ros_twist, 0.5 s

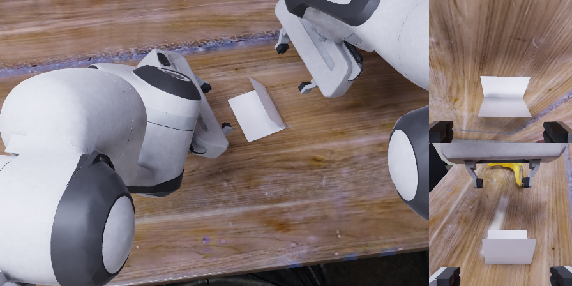R 605 -168 152, -13 48 -87, 96 27 0, 77. L 564 -22 114, 19 -68 -71, 96 27 0, 78. Camera 4 60 1142, 43 -6 -90, -14 -99 0

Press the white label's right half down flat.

finished: true
